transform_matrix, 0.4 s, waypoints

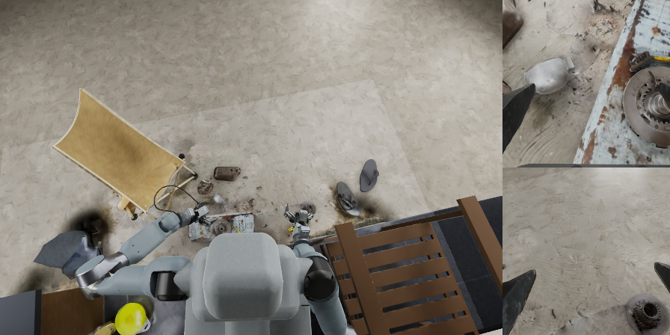R 302 -266 271, 84 -8 -53, -12 -99 -3, 101. L 293 183 169, 28 -58 -77, -90 -44 0, 100. Camera 65 -17 1612, 31 -1 -95, -3 -100 0
right matrix: 0.528 -0.115 0.841 0.302 -0.090 -0.993 -0.079 -0.266 0.844 -0.034 -0.535 0.271; gripper: 0.101
left matrix: 0.333 -0.900 0.280 0.293 -0.689 -0.435 -0.579 0.183 0.643 0.000 -0.766 0.169; gripper: 0.100

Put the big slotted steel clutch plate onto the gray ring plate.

done
